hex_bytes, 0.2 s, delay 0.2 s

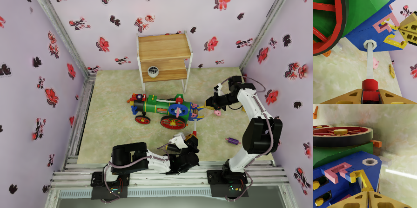R 258 797 475, -68 72 14, 72 69 -11, 0. L 168 840 318, 38 18 91, 62 -78 -10, 13. Camera 961, -2 85 53, 100 2 0

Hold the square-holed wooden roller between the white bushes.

800800800800800800FFF80D81582286F811953FFF
